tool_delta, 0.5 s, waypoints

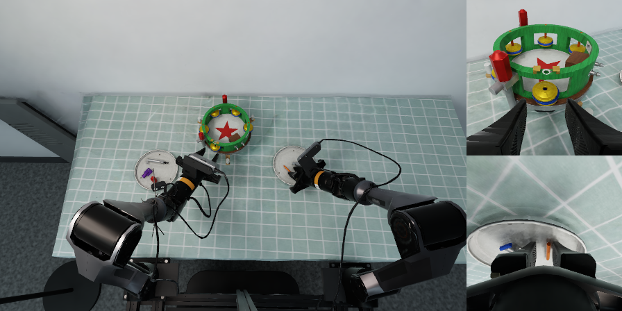R 209 837 291, -39 80 45, -74 1 -67, 20. L -74 749 318, 42 36 83, 89 0 -45, 39. Camera 851, 0 92 39, 100 0 0

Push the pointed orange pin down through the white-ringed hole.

R502502503499499501499 L500500500500500500499
